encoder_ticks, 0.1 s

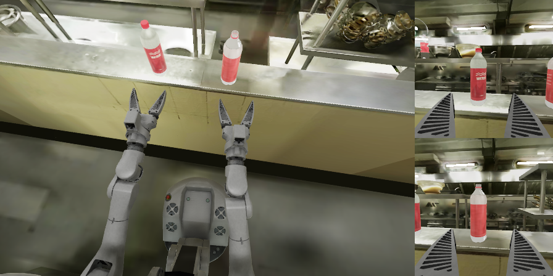R joints -94 1 -8 -130 -4 -16 -6, 471 -175 130, 100 1 0, 1 -100 0, 118. L joints 89 -1 6 -126 3 18 4, 498 186 131, 100 -1 0, -1 -100 0, 119. Base. Camera 47 -90 747, 39 3 -92, 7 -100 0
983,2058,1952,571,1997,1861,1983,118,3060,2037,2120,610,2081,2248,2099,119,0,0,2048

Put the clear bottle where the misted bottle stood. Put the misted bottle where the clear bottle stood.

983,2058,1952,571,1997,1861,1983,118,3060,2037,2120,610,2081,2248,2099,119,10,2,2047
